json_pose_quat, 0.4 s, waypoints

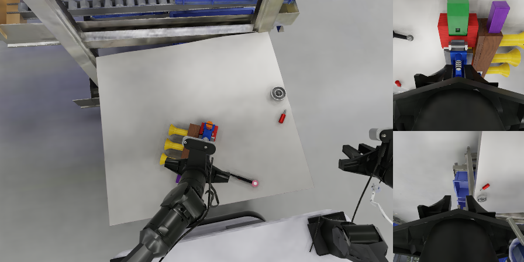R 208 -325 150, 56 -6 -82, 10 99 0, 27. L 270 46 72, 49 -25 -83, 43 90 -2, 16. Camera 161 84 750, 27 -6 -96, -19 -98 1
{"right": {"position": [0.208, -0.325, 0.150], "rotation": [0.296, 0.049, 0.954, -0.016], "gripper": 0.027}, "left": {"position": [0.270, 0.046, 0.072], "rotation": [0.281, 0.205, 0.935, -0.075], "gripper": 0.016}}

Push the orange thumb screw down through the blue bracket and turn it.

{"right": {"gripper": 0.026}, "left": {"position": [0.271, 0.046, 0.073], "rotation": [0.283, 0.205, 0.934, -0.075], "gripper": 0.035}}
